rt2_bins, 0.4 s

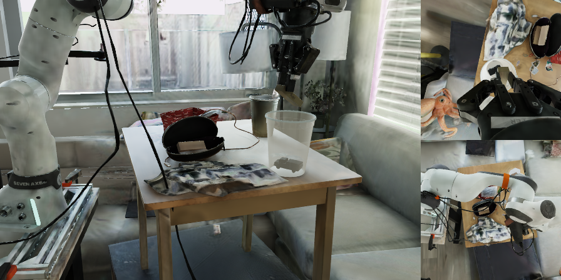R 625 -156 207, -16 -7 -98, -44 90 1, 24. Camera 389 -972 327, 8 95 -29, 100 -8 0

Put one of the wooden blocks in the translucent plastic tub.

0 128 128 127 128 128 128 254
